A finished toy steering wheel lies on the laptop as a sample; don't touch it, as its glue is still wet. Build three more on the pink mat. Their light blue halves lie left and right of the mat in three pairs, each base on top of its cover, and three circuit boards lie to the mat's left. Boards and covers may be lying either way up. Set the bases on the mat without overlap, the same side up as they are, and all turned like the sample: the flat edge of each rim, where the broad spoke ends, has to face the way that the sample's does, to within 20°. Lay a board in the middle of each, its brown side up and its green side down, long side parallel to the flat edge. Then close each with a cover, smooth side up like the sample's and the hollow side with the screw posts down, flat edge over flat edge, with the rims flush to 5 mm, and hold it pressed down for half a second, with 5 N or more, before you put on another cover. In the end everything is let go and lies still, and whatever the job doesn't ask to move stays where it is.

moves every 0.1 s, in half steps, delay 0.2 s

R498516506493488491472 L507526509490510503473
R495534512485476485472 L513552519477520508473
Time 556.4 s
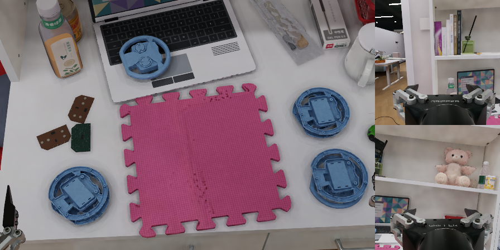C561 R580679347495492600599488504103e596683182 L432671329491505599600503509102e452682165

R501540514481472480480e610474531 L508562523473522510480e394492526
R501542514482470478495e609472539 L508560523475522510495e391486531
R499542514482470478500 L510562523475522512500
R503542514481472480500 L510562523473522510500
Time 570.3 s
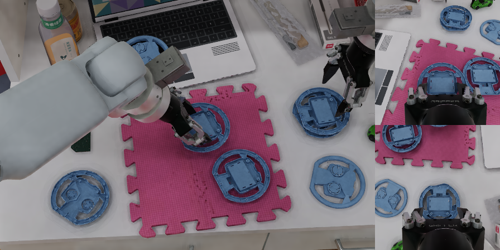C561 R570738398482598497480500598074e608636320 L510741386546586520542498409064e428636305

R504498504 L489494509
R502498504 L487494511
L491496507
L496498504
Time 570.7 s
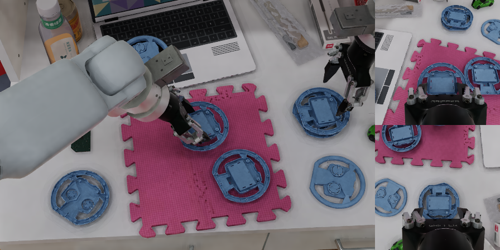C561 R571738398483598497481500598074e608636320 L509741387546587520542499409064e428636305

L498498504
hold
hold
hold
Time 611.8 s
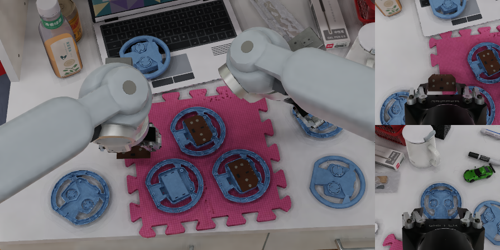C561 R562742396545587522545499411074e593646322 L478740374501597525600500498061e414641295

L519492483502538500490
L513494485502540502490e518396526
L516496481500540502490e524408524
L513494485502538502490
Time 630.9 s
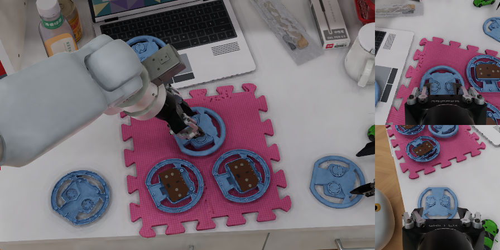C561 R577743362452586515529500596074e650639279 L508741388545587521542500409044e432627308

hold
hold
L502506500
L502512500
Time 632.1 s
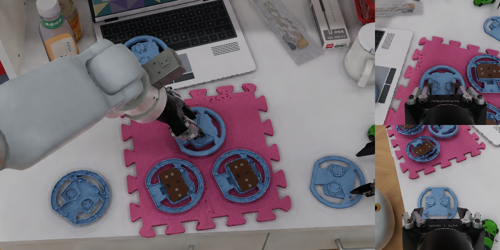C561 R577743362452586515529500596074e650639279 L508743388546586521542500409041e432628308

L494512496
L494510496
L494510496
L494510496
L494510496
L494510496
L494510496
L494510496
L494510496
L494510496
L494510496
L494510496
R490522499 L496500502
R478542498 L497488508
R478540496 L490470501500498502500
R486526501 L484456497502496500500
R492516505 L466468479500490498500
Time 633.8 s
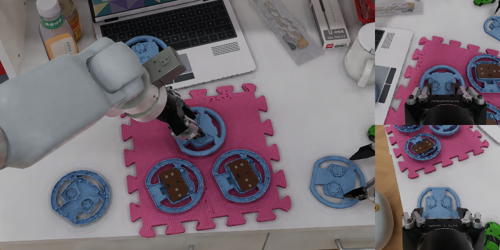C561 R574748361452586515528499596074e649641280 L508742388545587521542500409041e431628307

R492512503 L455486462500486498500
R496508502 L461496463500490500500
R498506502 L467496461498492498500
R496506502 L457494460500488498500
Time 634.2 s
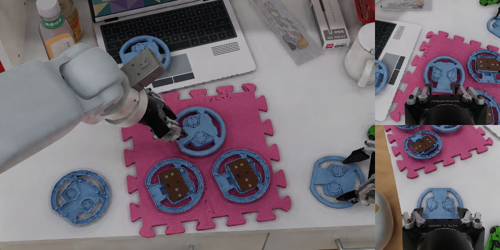C561 R573751362452586515528499596074e647643282 L499738384543587525549501413041e421623303

R496506502 L451498464500486500500
R498504502 L459496459498488500500
L453496458500488498500
L458498469500490498500
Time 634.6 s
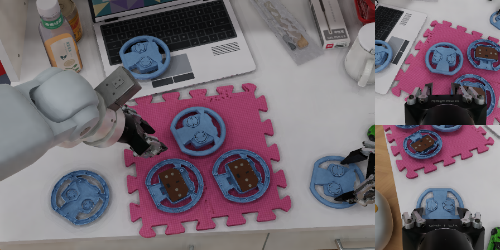C561 R572752362452586515528500596074e647643283 L489738377541587529557500418041e411622296

R498500500500498500480 L463500465500490500534e470480472
R498500500500498500480 L457496462500488500534e467476465
R500500500500500500486 L466498471500492500525
R502502500500500500491 L468498473500490498508
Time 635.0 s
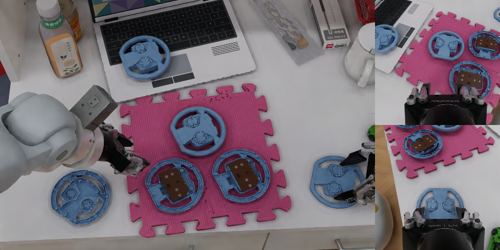C561 R572752362452586514528500596066e647644283 L480738370538587532564500423059e403620289

R502502500498500500491 L460494469500488498500
R500472500498500500491 L454496468500488500500
R498442500 L472496474500492500500
R492420503502498500490 L478496478500494498500e486486479
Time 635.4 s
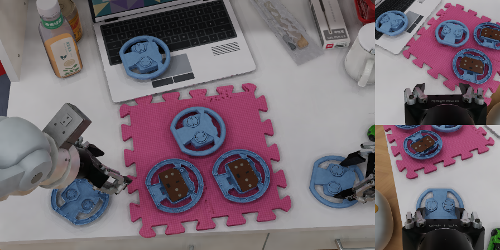C561 R572752362452587514528500596063e647643283 L470738364535587535570500429075e396618282

R492442503 L483498487e493484489
R464468503502488502490 L481498488500494500500
R440484501500478500490 L477496486500492500500
R419482508500474502490 L472498480500492500500
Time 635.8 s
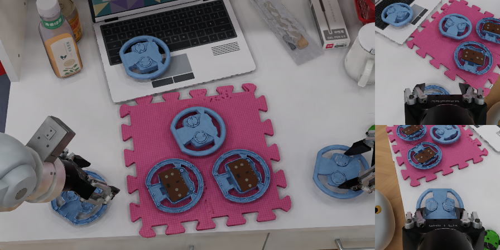C561 R571741362452587513526500596063e648640282 L465739360534587537574500432075e393617277

R451488508500484502490e478516526 L485498487
R455494506502484500490e476520526 L489498489500496500500
R442498503500480500490 L483496489502496500500
R417496503500474502490 L477498484500494498500
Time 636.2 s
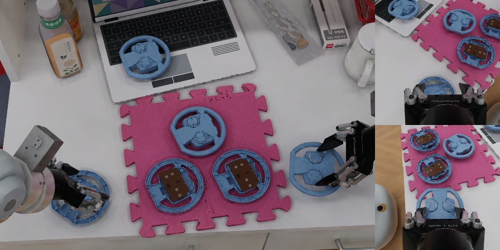C561 R559739363451587506512500599063e643642289 L461739357532587538577500436075e390616273

R449496508500484502490 L487498491e497488492
R453496506500484500490 L489498493500496500500e498486496
R441498505500478500490 L485500491502496500500
R419494506500474502490 L481502486500494500500
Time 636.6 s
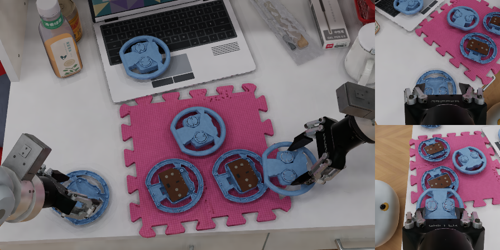C561 R547739363450587499498500600063e636645297 L457739354531587539579500438075e388616270

R451496506500484500490 L487502491
R453496506502484500490 L493502493
R441498505500478500490 L487504493502496498500
R427496504500476500490e435518541 L485506491
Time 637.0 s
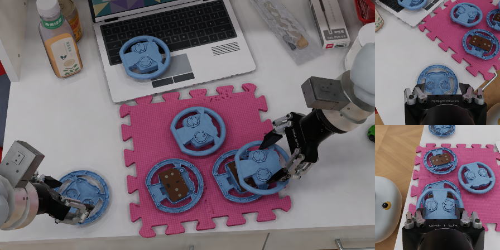C561 R535739364451587492484500599063e626646305 L454740352529587540580500441075e387615268

R451496508500484500490e454516526 L491506491
R459496505500488502490 L494504494500498500500
R463500505500488500490 L494502494
R462498503500488500490 L495504492
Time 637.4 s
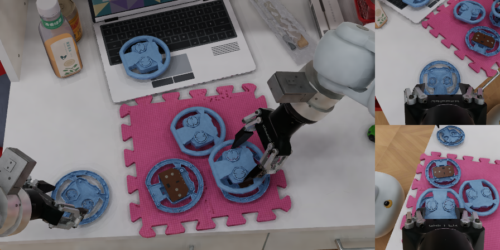C561 R524739364452587485470500595063e616649312 L451741351529587541582500442075e386616265

R472496504500490500490 L494502496500498500500
R480496502500492500490 L496502496
R484496503500494500490 L498502496
R484498503500494500490 L496502496
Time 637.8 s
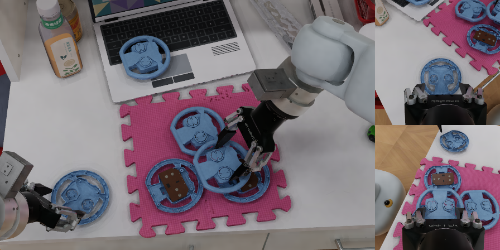C561 R517739365454587481463500593063e610649315 L450742350528587541582500443075e386616264

R486498503500494500490 L496502498500498500500
R486496503500494500490 L498502498e502492502
R486496503500494500490 L500500496e502492502
R490496501
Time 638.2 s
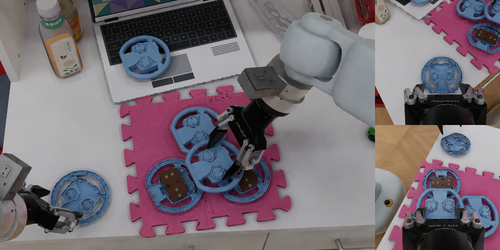C561 R514739365454587479459500591063e606649317 L449743349528587541583500444075e385616264

R496498502 L502496502
R502498502 L500496502
L500496504
hold
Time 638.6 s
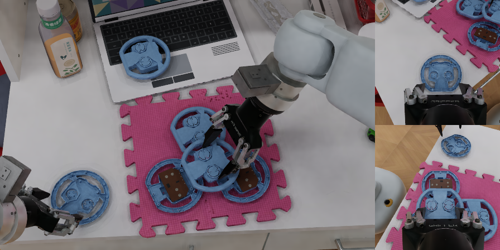C561 R513739365455586479458500591063e604649318 L449743348528587541583500444075e386615264

hold
hold
hold
hold
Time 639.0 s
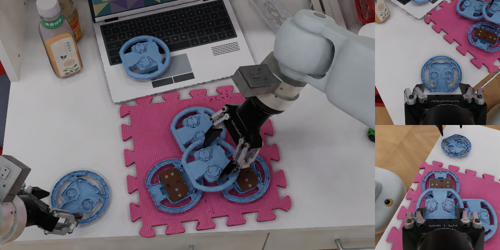C561 R513739365455587478457500590063e603649318 L449742349528587541583500444075e386615264

R473502488
R448506476
R430510466
R433512465
R448524474
R462534479
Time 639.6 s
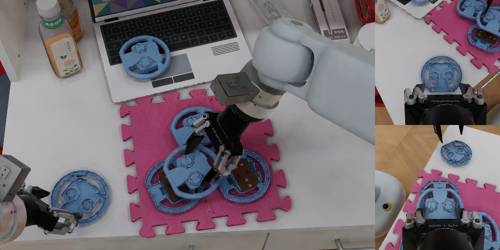C561 R503740361455587479458500591063e600651319 L449742349528587542583500444075e386615264

R483526489
R496516496
R500510502
R500508500500500500514
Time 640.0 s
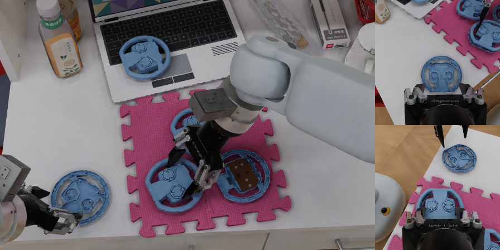C561 R496744358455586478457500590063e595654319 L449742349528587542583500444075e386615264

R500504498500500500506
hold
hold
hold
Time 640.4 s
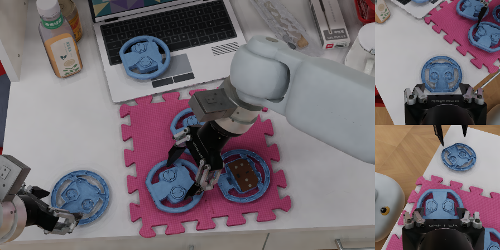C561 R496745358455587478457500590070e595654319 L449742349528587542583500444075e386615264

hold
R496484500
R494466502
R494470502
R496486502
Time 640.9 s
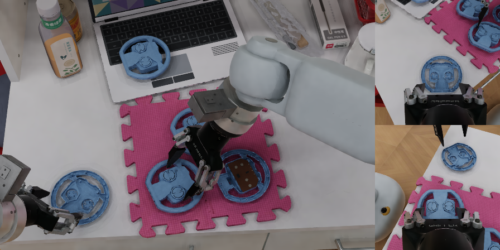C561 R496744358455587478457501590069e595654319 L449742349528587542583500444075e386615264

R500498498500500500471
R500498498500500500471
R500498500500500500480
R500498500500500500494
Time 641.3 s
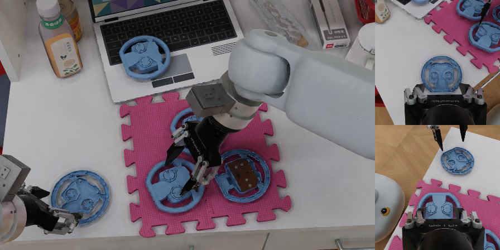C561 R496741358455587479457500590053e596652319 L449742349528587542583500444075e386615264

R498500500
R500500502
R500500500
hold
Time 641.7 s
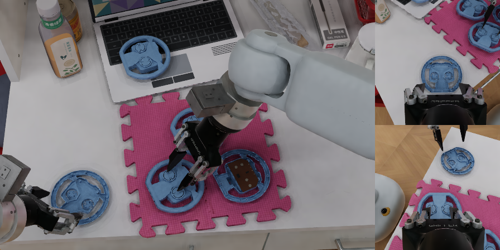C561 R496741358455587479457500590040e596652319 L449742349528587542583500444075e386615264

R498506500
R498512500
R498510500
R502512498
R502514496
R504518494
R504514496
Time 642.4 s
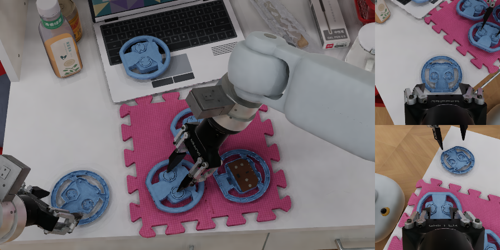C561 R495743358455587479457500590040e595653319 L449742349528587542583500444075e386615264

R504512496
R504512496
R504512496
R504512496
R504512496
R504512496
R504512496
R504512496
R504512496
R504512496
R504512496
R504512496
R504512496
R504512496
R504512496
R502500502 L509518511
R497490508 L516534521
R500468506494506504500 L513534517
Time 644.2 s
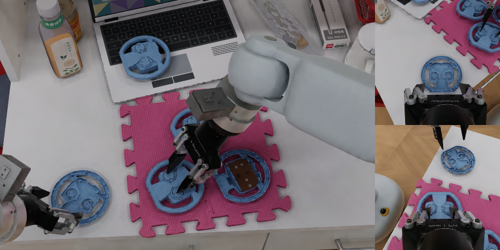C561 R495743358454586479457500590040e595653319 L449743349528587542583500444075e386616265

R504446504487510507500 L503524512
R511458507481518509500 L501518508
R511474507477522512500 L503516508
R518488503473524514500 L504514506
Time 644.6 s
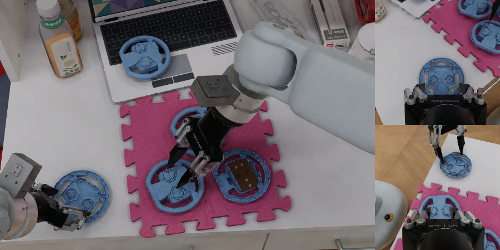C561 R495736358451583475462505592040e597652319 L451748352528587542583500444075e389618271

R520490506471526512500 L504510504
R518486505473526512500 L502506502
R516486505473526514500 L502504500
R518488503473526514500 L502504500500498500480
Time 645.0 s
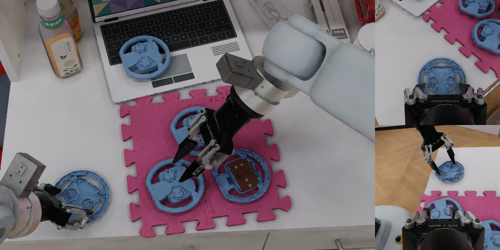C561 R498731359437571469479522595040e601656316 L452750354528587542583500444075e390619273

R516488503473524512500 L502502500500500500480
R516486503473524512500 L502502498500500500485
R516486505473524514500 L500502498500500500492
R516492503475522510500 L504472498498500496492
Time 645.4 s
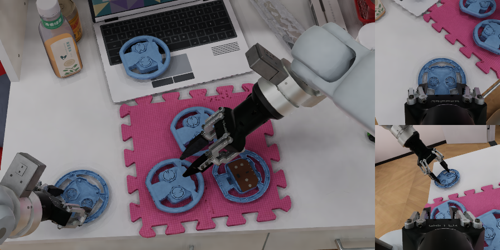C561 R500728359426559468491538592040e605660313 L452751354527587542583500445063e390619273

R514494501479518508500e521504488 L510442499496500494492
R510490503483516509500e521502490 L509422507498498494490e479482460
R510500501492508503500 L510452503e486494473
R508496501485514507500 L526470504493498483490
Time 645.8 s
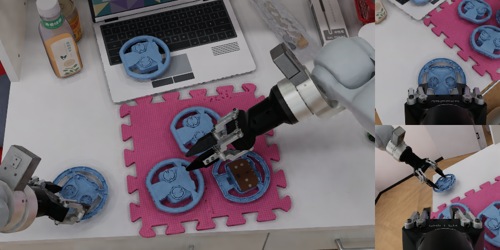C561 R502725360417547471500553585040e609662309 L452744354529587540583497445063e388617270

R510486501475522512500 L544472502486498471490
R518490501473524512500 L541468515487494467490
R516488501473524512500e530510474 L539474513484494469490
R514484501473524514535e532506474 L539478511484494469490
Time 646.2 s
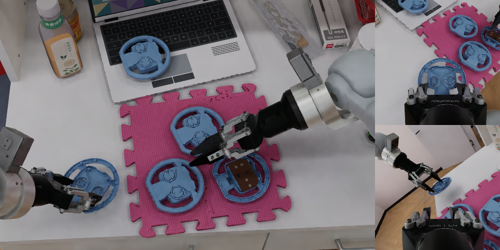C561 R504723360411538476506564577040e613665306 L460736354542584535583480447063e387617268

R518490497473522512535 L541476511484494469490
R516492497473522512525 L539478509482494469490
R514488499473524512508 L539476511484494469490
R514486499473524514500 L539478511484494469490
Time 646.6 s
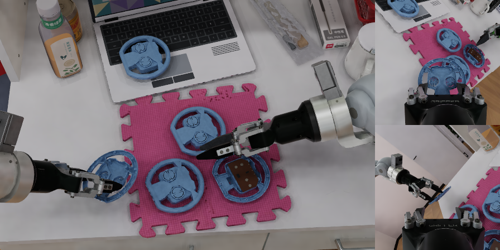C561 R506719361404525486511579560070e619667299 L470730355561575527576455454063e389619271

R514486497473522514500e534498471 L539478509485494467490
R512486497473522512500e536490475 L541478511485494467490
R514490495475522510500 L539480511482494469490
R512486495473522514500 L541478509482496469490
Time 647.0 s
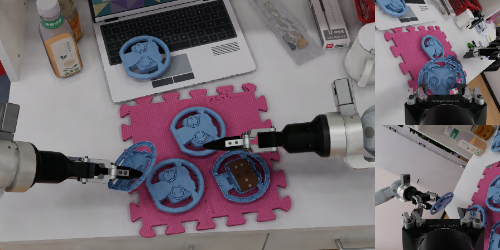C561 R509714363401512502512592538075e626670291 L481724357579558521562429465063e392624276

R512488495473522514500 L541478509484496469490
R514486497473522512500e534486473 L539480511484494469490
R514484497473524512500e534478475 L541478509485494467490e528524528
R512488495475522512500 L541478509483494467490e530524530
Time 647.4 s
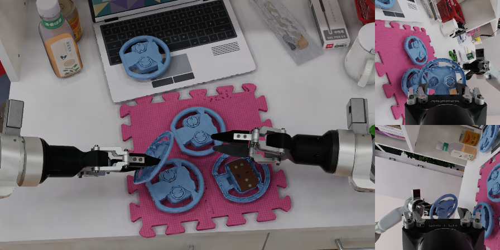C561 R512711363401504515507598519075e631670284 L490719358589542518546415475063e396630280

R509486493475522514500 L540484507482496469490
R505494492483512507500 L536486505484496473490
R501498492 L532484507488496477490
Re503486510 L526484506492496479490
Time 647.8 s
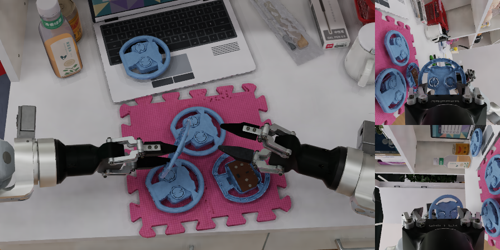C561 R514709364405500531500600501075e637668279 L499714359596521517523404488063e401636286

Re503484512 L514494503495498490490
L510496503495498492490e517498517
L512490505495498490490e519496520
L514496499495500492490
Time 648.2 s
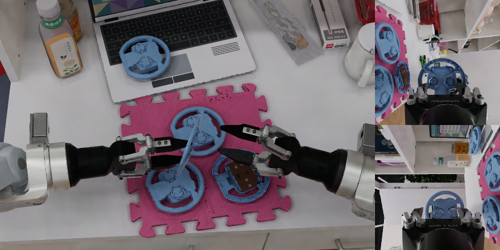C561 R514708363405500531500600499075e638666280 L504711360598510519511401494063e404641288

L510494503495498492490
L512496501495498492490
Re503484512 L514492503495498490490e519502516
Re503484514 L512492503497500492490e519498518
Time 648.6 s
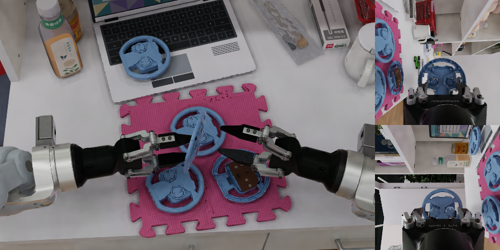C561 R514709363405500531500600499075e638666280 L506710361598504520505400498063e407641290

L504502498
L498500504
hold
hold
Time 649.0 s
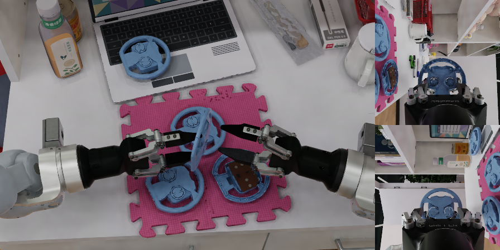C561 R514708363405500531500600500075e638664281 L508709361598500520500400500063e410642292

hold
hold
hold
hold
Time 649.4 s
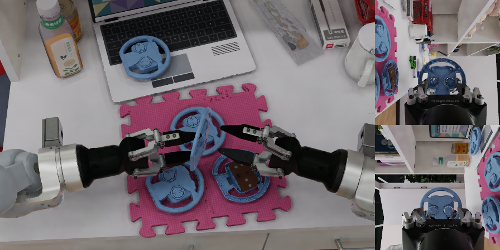C561 R514708363405500531500600499075e638664281 L508709361598500520500400500063e410642292

R490502503502500500500
R479506506
R480506504
R484504503
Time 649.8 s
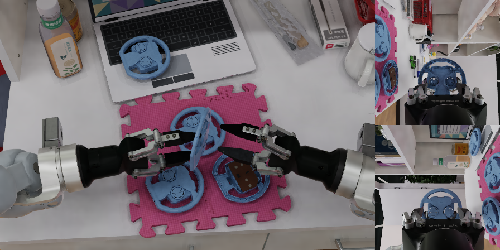C561 R513709364405500532500600500075e637665282 L508709361598500520500400500063e410642292

R486504505
R482502505
R486500503
R488500503
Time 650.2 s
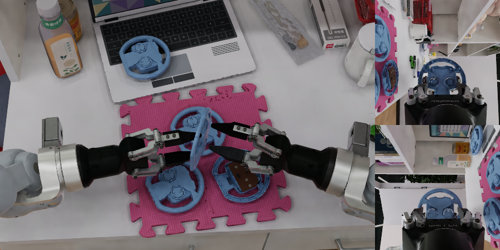C561 R510709365405500531500600500075e635666283 L508709361598500520500400500063e410642292

R486500503e493494515
R488500503e495492516
R492500501
R496502502
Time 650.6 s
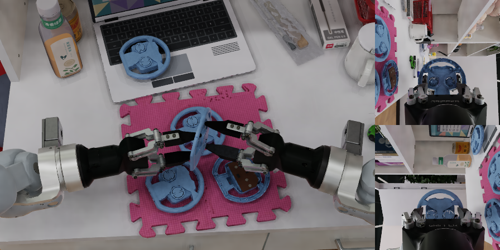C561 R508709365405500531500600500075e634666285 L508709361598500520500400500063e410642292

R496500500502500500479
R496500500502500500479
R496502498500500500485
R496502498500500500491
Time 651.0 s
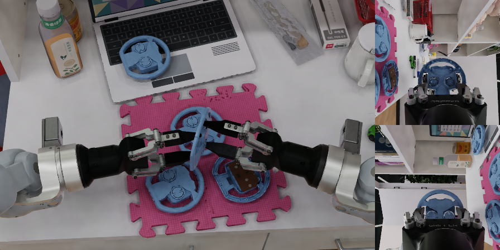C561 R507709366405500532500600501066e634666286 L508709361598500520500400500063e410642292

R498500498500500500491
R498500498500500500491
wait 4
L500500498500500500514
L500500498500500500507
hold
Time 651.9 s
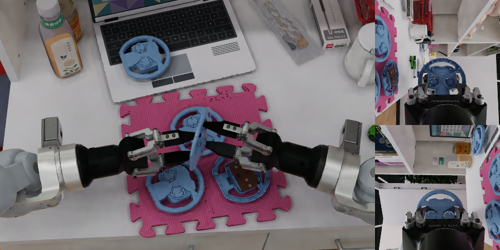C561 R507709366405500532500600501063e634666286 L508709361598500520500400500064e410642292

hold
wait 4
L470500496
L441500489500498500500
L450502494
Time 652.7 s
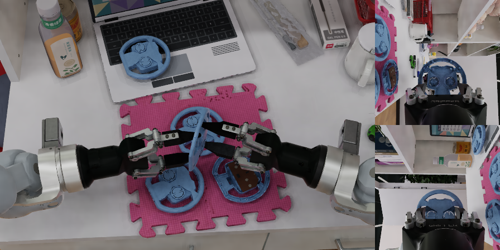C561 R507709366405500532500600501063e634666286 L508709361598500520500400500070e409641292

R502508498489506489490 L456502493498494500500
R506516496480512476490 L451496490498492498500
R505506490478512474490 L435500491500486500500
R501502490478512476490 L441500489500484500500
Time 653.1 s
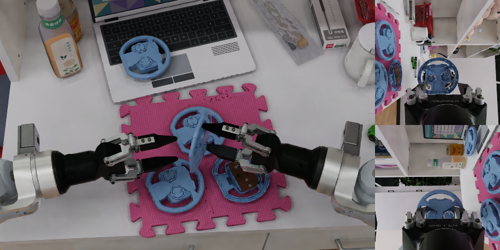C561 R508712366407508535507600495063e635664285 L497709359597500523500400500070e404640288

R499504490478514476490 L451498488498486498500
R499504490478514474490 L455500488498486498500
R499502490478512476490 L457500491500486498500
R501502492478512476490 L457502489500488500500
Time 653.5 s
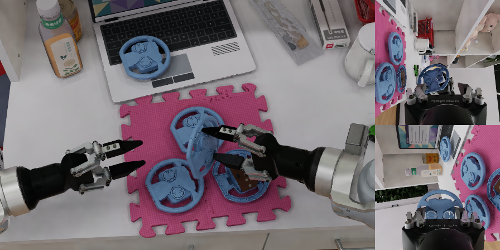C561 R510717365415533541525594475063e640658283 L484709358594500534500400500070e397638280

R503506492478514474490e492514503 L461502491498488500500
R498504494478512474490e481526507 L461502491498488500500
R493504491476512478490 L467500491498490498500
R496504494478514478490 L470500494500492498500
